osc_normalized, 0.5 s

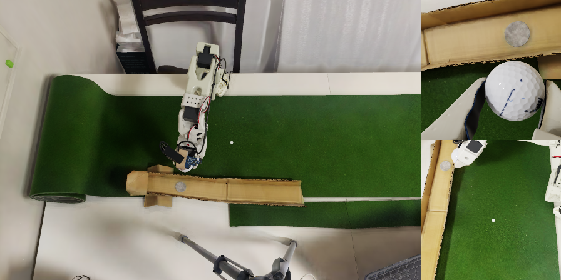R 260 -51 92, 47 -6 -88, -13 -99 0, 42. Camera 457 19 834, -33 -2 -94, -3 100 -1

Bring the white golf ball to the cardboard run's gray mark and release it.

[0.023, -0.018, 0.020, 0.001, 0.005, -0.035, 0.60]
